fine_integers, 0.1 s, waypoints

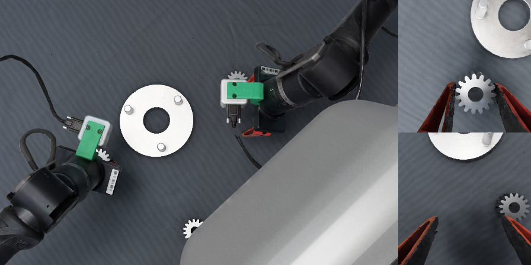R 258 -142 63, 25 33 -91, 69 -72 -7, 72. L 379 110 61, 16 -29 -94, -89 -46 0, 42. Camera 198 42 921, 11 -11 -99, -70 -71 0
25805,-14195,6304,-26667,-10573,-5397,7249,37918,10966,6074,25093,-15281,4327,4202

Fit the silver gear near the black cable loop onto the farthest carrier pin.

28874,-15544,6148,-26852,-11173,-5177,6534,39365,6973,7273,24615,-15794,4392,0
